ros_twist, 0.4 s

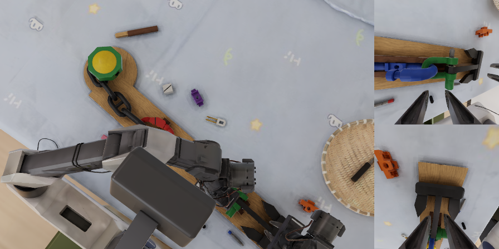R 235 -257 89, 4 42 -91, -100 -3 -5, 23. L 218 -108 88, -18 -34 -92, 0 -94 34, 29. Camera 167 -38 1190, 15 11 -98, 58 -82 0

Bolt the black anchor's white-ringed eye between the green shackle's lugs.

right_twist: {linear: {x: -0.024, y: 0.058, z: 0.004}, angular: {x: -0.21, y: -0.44, z: 0.87}}
right_gripper: {position: 0.028}
left_twist: {linear: {x: -0.064, y: 0.194, z: -0.011}, angular: {x: 0.62, y: -0.27, z: 0.45}}
left_gripper: {position: 0.029}
